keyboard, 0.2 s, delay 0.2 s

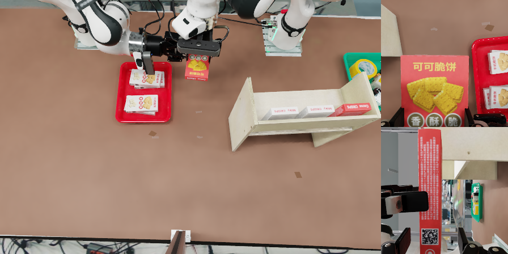R 10 710 542, 99 0 -12, 0 100 0, 64. L 32 702 491, -2 100 -7, -99 -1 11, 75. Camera 1045, 0 95 32, 100 -1 0

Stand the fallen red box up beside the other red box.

L> x1
